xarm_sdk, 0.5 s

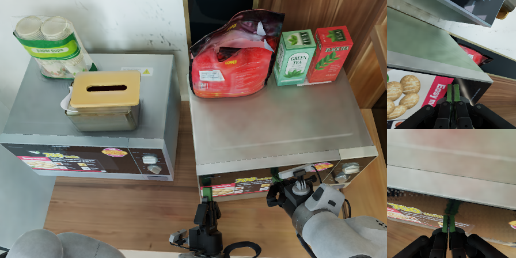R 600 181 230, 48 62 -63, 79 -61 0, 0. L 476 334 199, 76 52 39, -53 15 83, 0. Camera 236 157 1122, 37 31 -88, 55 -83 -6
right.set_servo_cartesian([600.5, 181.3, 230.1, -179.9, -51.2, 51.9])
right.set_gripper_position(0)
left.set_servo_cartesian([476.0, 333.6, 198.8, 65.1, 23.1, 114.1])
left.set_gripper_position(0)

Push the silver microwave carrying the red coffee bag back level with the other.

right.set_servo_cartesian([631.0, 201.6, 235.8, -181.5, -52.7, 51.6])
right.set_gripper_position(4)
left.set_servo_cartesian([502.2, 373.2, 198.1, 64.0, 23.0, 115.6])
left.set_gripper_position(2)
